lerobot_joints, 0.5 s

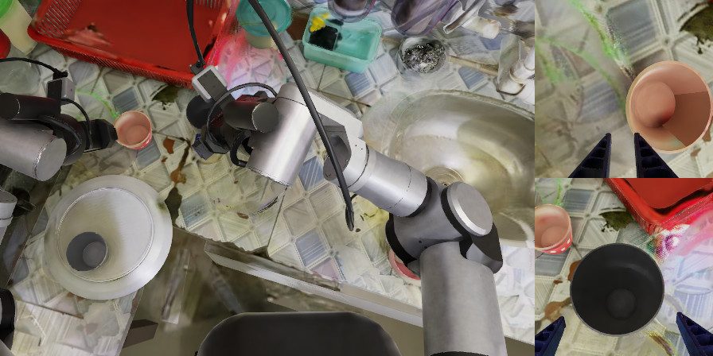R joints -76 -27 41 -95 -51 82 -62, 488 70 156, 48 43 -76, 67 -74 0, 91. L joints -38 56 -10 -96 57 85 56, 493 308 67, 45 -11 -89, 13 -97 18, 20. Camera 156 6 859, 30 -3 -95, -2 -100 3
{"right_j1.pos": -75.6, "right_j2.pos": -27.3, "right_j3.pos": 40.7, "right_j4.pos": -95.3, "right_j5.pos": -51.2, "right_j6.pos": 82.2, "right_j7.pos": -62.1, "right_grip.pos": 88, "left_j1.pos": -37.6, "left_j2.pos": 55.7, "left_j3.pos": -10.2, "left_j4.pos": -96.1, "left_j5.pos": 57.0, "left_j6.pos": 85.0, "left_j7.pos": 55.6, "left_grip.pos": 20}

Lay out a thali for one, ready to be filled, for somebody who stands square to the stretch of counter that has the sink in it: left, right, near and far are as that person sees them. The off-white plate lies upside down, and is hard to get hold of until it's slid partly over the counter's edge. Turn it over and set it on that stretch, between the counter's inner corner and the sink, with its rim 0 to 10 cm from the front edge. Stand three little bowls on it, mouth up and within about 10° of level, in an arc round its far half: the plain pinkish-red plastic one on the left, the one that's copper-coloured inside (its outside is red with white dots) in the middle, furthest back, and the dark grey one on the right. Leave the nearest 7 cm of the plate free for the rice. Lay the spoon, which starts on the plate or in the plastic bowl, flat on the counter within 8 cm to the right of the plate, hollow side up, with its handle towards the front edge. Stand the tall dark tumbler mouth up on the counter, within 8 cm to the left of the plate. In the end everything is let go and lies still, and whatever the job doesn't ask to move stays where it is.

{"right_j1.pos": -71.0, "right_j2.pos": -44.7, "right_j3.pos": 33.7, "right_j4.pos": -109.9, "right_j5.pos": -71.2, "right_j6.pos": 95.4, "right_j7.pos": -74.9, "right_grip.pos": 49, "left_j1.pos": -33.6, "left_j2.pos": 58.2, "left_j3.pos": -14.6, "left_j4.pos": -104.9, "left_j5.pos": 51.6, "left_j6.pos": 92.9, "left_j7.pos": 48.2, "left_grip.pos": 48}
